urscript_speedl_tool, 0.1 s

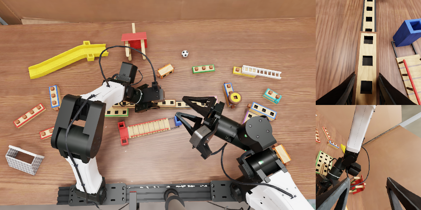R 65 561 193, -88 -2 47, 25 -87 42, 53. L -8 843 309, 70 71 0, 1 -1 -100, 31. Camera 872, -1 94 34, 100 1 0

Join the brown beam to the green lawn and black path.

speedl(in_tool([0.000, 0.000, 0.000, 0.00, 0.00, 0.00]), a=5) # right
rq_move(103) # right
speedl(in_tool([-0.116, 0.032, 0.031, -0.02, -0.48, -0.15]), a=5) # left
rq_move(255) # left
